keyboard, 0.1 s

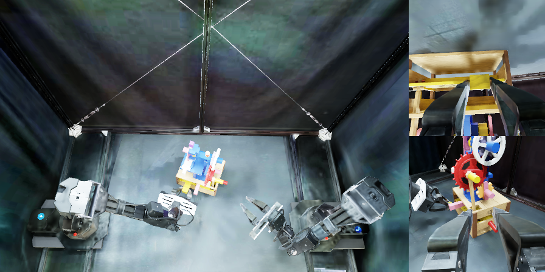R 182 1035 261, -72 3 70, 70 -3 72, 25. L -43 1167 341, 22 72 66, -95 0 31, 24. Camera 1231, 3 89 45, 100 -3 0

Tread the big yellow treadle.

L> r3 w1 x5
